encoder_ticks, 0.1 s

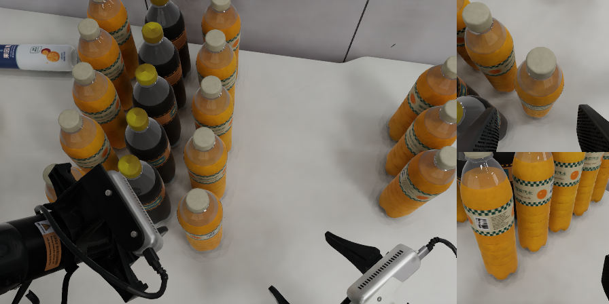R joints 32 48 -8 -47 -21 36, 184 -117 221, 58 73 -36, 78 -62 0, 95. L joints -53 60 -53 10 45 -11, 203 88 297, 47 -48 -74, -72 -70 0, 51. Camera 80 -32 865, 35 6 -93, 15 -99 0
2414,2592,1959,1512,1805,2458,95,1440,2728,1447,2161,2562,1925,51

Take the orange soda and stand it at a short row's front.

2414,2592,1959,1512,1805,2458,96,1439,2724,1448,2161,2561,1927,52
